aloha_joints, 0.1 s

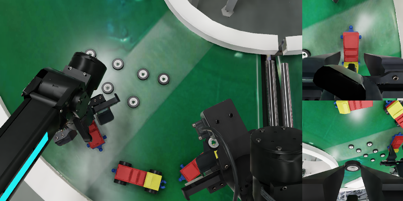R joints 22 101 93 -48 -10 -16, 416 -65 206, 44 36 -82, -64 77 0, 27. L joints -9 128 102 -66 1 -51, 414 187 33, -3 1 -100, -67 74 3, 50. Camera 328 19 750, 24 6 -97, 24 -97 0
[-0.160, 2.231, 1.776, -1.152, 0.010, -0.885, 0.59, 0.380, 1.760, 1.628, -0.838, -0.171, -0.279, 0.33]

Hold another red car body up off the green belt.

[-0.162, 2.238, 1.757, -1.116, 0.020, -0.879, 0.61, 0.380, 1.760, 1.628, -0.838, -0.171, -0.279, 0.16]
